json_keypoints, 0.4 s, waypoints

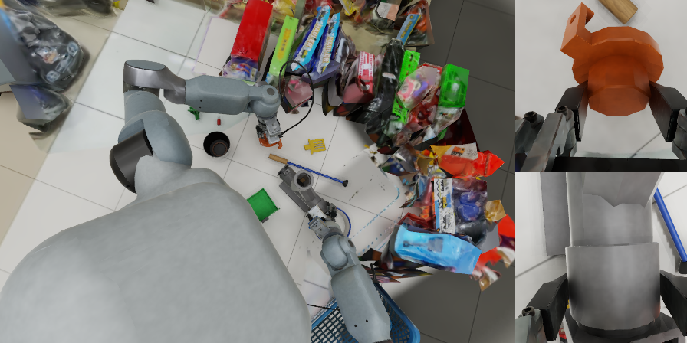R 346 -75 94, 28 38 -88, 91 19 38, 68. L 319 291 105, 3 -11 -99, -99 16 -4, 46. Camera 109 29 1191, 8 14 -99, 86 -51 0
{"right": {"points": [312.2, -120.7, 200.0, 306.5, -83.7, 77.7, 386.2, -66.6, 110.9]}, "left": {"points": [315.6, 303.7, 224.6, 286.4, 295.9, 103.9, 351.5, 285.4, 106.8]}}

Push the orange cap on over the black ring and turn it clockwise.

{"right": {"points": [312.4, -120.7, 200.0, 325.4, -79.7, 85.6, 367.3, -70.6, 103.0]}, "left": {"points": [304.3, 309.3, 214.7, 292.2, 253.3, 108.8, 312.6, 254.3, 107.9]}}
